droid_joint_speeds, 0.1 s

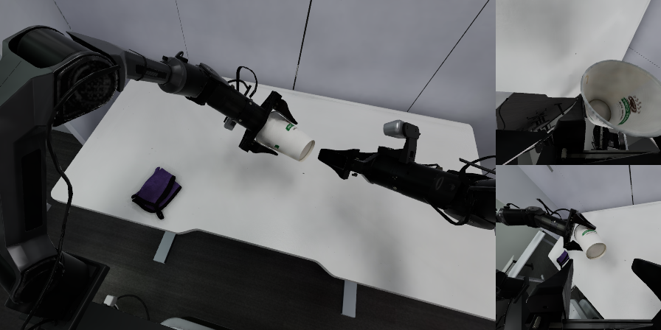R joints 2 106 -37 -73 -55 67, 341 -125 237, 43 79 -43, 52 -61 -60, 99. L joints -19 126 -79 -74 44 -17, 401 -1 182, 11 -76 -63, 77 -33 54, 75. Camera 13 -22 685, 49 13 -86, 26 -97 0

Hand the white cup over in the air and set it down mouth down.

[0.00, 0.00, 0.00, 0.00, 0.00, 0.00, 0.00, -0.03, 0.18, -0.05, -0.41, 0.29, 0.05, 0.26]
